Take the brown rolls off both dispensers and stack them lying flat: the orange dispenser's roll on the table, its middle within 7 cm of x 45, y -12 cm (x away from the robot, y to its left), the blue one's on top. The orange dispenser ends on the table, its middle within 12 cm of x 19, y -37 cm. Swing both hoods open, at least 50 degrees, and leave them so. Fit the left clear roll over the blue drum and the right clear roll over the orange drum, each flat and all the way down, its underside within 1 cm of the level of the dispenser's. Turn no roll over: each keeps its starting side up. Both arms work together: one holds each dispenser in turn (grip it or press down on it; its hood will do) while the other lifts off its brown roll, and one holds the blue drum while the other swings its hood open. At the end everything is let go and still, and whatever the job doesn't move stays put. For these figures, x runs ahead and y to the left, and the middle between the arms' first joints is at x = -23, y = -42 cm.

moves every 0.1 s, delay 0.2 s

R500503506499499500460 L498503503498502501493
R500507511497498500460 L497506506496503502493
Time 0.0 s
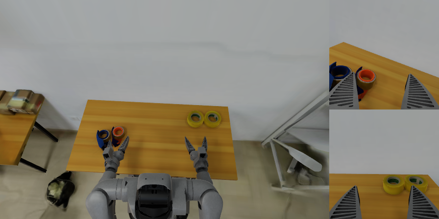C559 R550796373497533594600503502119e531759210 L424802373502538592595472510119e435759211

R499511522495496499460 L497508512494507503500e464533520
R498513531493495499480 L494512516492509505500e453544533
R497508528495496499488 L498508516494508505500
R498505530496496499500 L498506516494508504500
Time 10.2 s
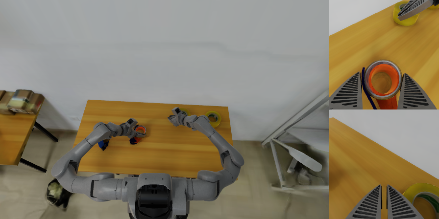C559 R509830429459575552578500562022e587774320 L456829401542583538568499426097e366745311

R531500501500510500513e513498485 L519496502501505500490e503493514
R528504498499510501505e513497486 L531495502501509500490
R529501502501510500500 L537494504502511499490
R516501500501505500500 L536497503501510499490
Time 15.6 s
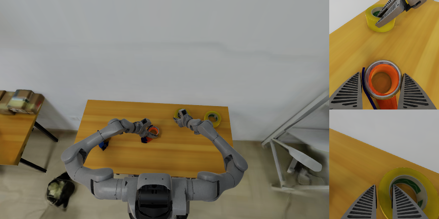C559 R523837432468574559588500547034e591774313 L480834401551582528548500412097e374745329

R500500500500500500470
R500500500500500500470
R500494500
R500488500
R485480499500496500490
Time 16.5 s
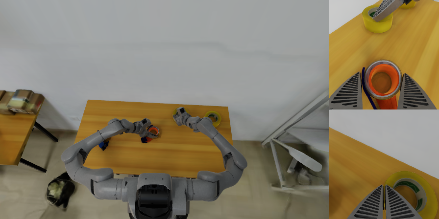C559 R517831432464574557585500553001e590773317 L480834401551582528548500412097e374745329

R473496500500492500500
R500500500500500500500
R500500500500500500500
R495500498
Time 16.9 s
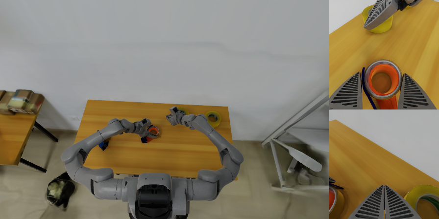C559 R505830431457574552577501563000e586772323 L480834401551582528548500412097e374745329

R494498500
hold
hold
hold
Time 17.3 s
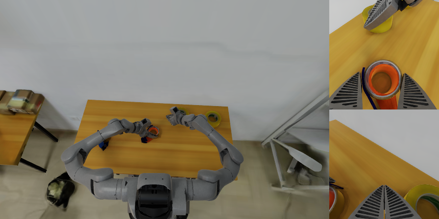C559 R504830431457574551577501564000e586772323 L480834401551582528548500412097e374745329

R501496500500500500540
R502492500500500500540
R513491504497504497540
R525491509494508495522
R531494512493510494512
R531497512493511494504e492485522
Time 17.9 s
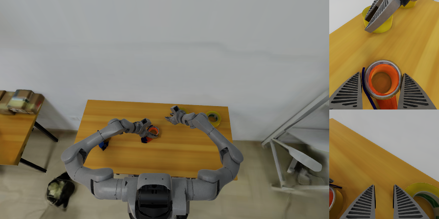C559 R508829431461577551580501561047e586771325 L480834401551582528548500412097e374745329

R518498507495507496500e500483516
R514503509498504498500
R511510508499503499500
R508513504498502499500
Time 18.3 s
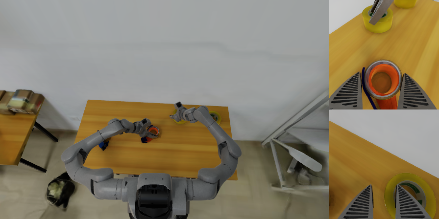C559 R518829434472583547586500551054e583767332 L480834401551582528548500412097e374745329

R502511502e505493501
R500510502e508493500
R502504504
R501504503
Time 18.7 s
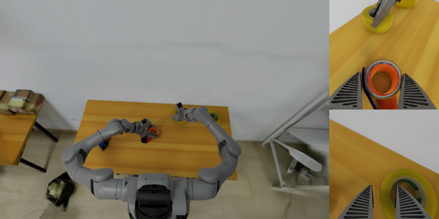C559 R520835435474585546587500550054e583766332 L480834401551582528548500412097e374745329

R501504501
R501505500
R500507500e506495499
R500508499e506495499
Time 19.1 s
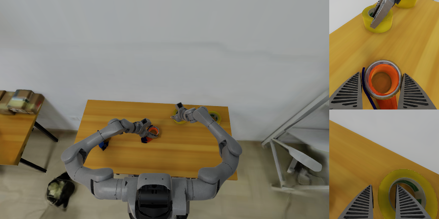C559 R520836436474585546587500549054e585765332 L480834401551582528548500412097e374745329

R501501503
R500502502
R501503500
R501501500
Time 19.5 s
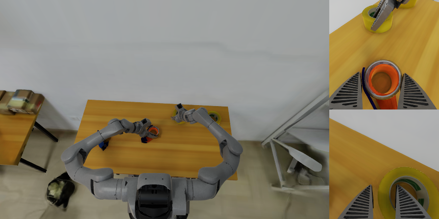C559 R520839435474585546587500549054e586764332 L480834401551582528548500412097e374745329

hold
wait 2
R500501500500501500460
R499501500500501500460
R498500499500500500464
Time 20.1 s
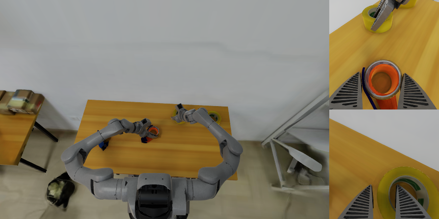C559 R521839436474585546587500549045e586764332 L480834401551582528548500412097e374745329

R498499499500500500469
R498499499500500500469
R499499499500500500470
R499497499
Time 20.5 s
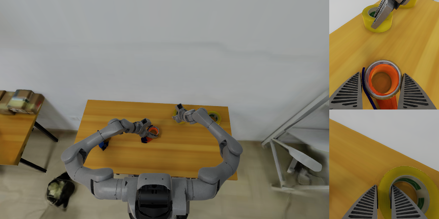C559 R521839436475585547587499549031e586764332 L480834401551582528548500412097e374745329

R499495500
R501491500
R501487501
R502489504
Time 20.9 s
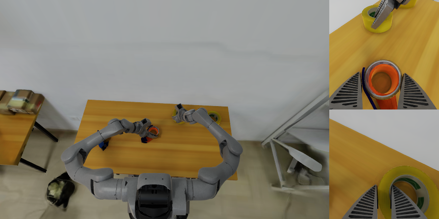C559 R520839435474585546587500549030e586764332 L480834401551582528548500412097e374745329

R503493505
R503496503e504495501
R502496503
R502496505
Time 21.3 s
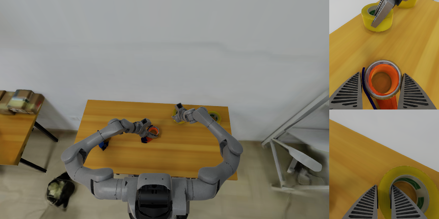C559 R520837434474585546587500549030e586763332 L480834401551582528548500412097e374745329

R502496505
R501497504
R501497503
R502499502
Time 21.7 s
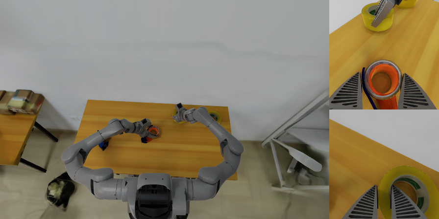C559 R520836435474585546587500549030e586763332 L480834401551582528548500412097e374745329

hold
hold
hold
hold
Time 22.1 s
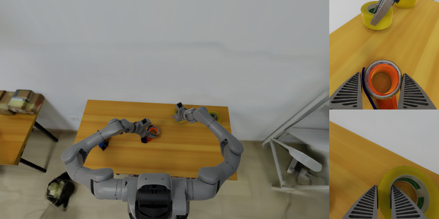C559 R521835436474585547587500549030e586762333 L480834401551582528548500412097e374745329

hold
R494500499500498500490
R489500498500496500490
R476500496500493501490
R468500494500491500490
R463500492499489500490
R463499493499489500490
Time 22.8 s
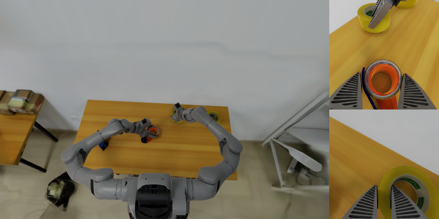C559 R514836435471584545584500555030e585762334 L480834401551582528548500412097e374745329

R477499497500493500490
R478499497500493500490
R476500496500493500490e492492510
R476498496500494500490e493491510
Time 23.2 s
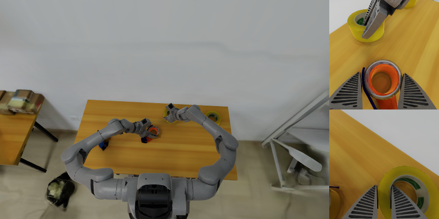C559 R502836433465584541576500565030e580761338 L480834401551582528548500412097e374745329

R480496500500495500490
R482498499500495501490
R485499499500496500490
R488500499500497500490
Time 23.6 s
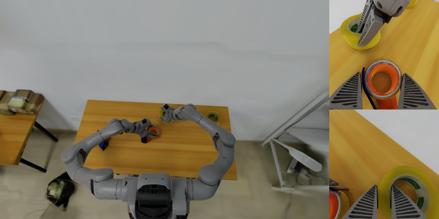C559 R494836431462585537570500571030e578759341 L480834401551582528548500412097e374745329

R490500499500497500490
R493501499
R495500501
R498503500500499500490
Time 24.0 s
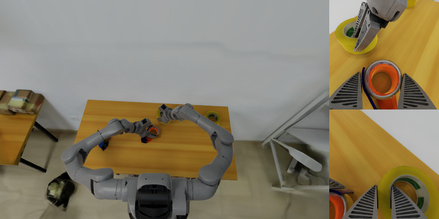C559 R489836430460585535567500575030e576758343 L480834401551582528548500412097e374745329

R499505501e501496501
R499506500
R499503502
R500503501
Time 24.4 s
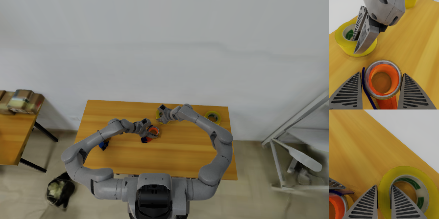C559 R488838430460585535565500576030e575758343 L480834401551582528548500412097e374745329

R500503500
hold
hold
hold
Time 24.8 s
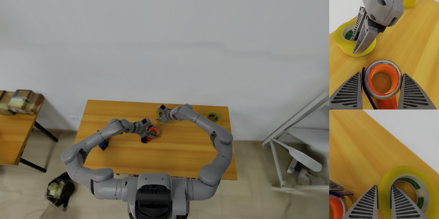C559 R488838431460585535566500575030e575758343 L480834401551582528548500412097e374745329

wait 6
R500500500500500500516 L500500500500500500524
R500500500500500500516 L500500500500500500524
R500500500500500500515 L500500500500500500521
hold
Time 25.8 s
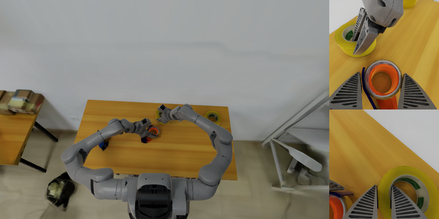C559 R488838431460585535566500575036e575758343 L480834401551582528548500412107e374745329

hold
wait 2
R501491499 L498497499
R502482498 L496493498
R510469490503500503500 L492484495
